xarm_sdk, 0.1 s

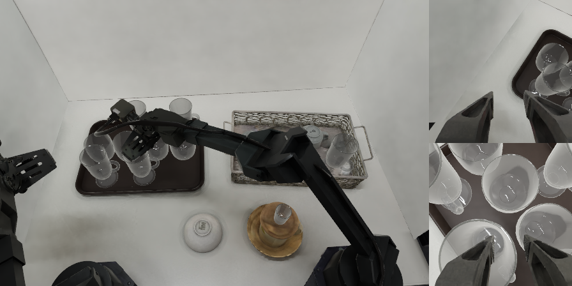R 397 219 130, 28 39 -88, 80 -61 -1, 31. L 232 424 292, 61 36 -71, 51 -86 0, 30. Camera -105 34 832, 58 -4 -81, -7 -100 0
right.set_servo_cartesian([396.9, 218.5, 129.6, -179.5, -28.6, 52.4])
right.set_gripper_position(388)
left.set_servo_cartesian([232.0, 424.2, 291.9, 179.8, -44.9, 31.1])
left.set_gripper_position(382)

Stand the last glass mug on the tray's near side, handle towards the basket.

right.set_servo_cartesian([393.5, 221.5, 151.6, -179.2, -28.7, 52.8])
right.set_gripper_position(386)
left.set_gripper_position(393)
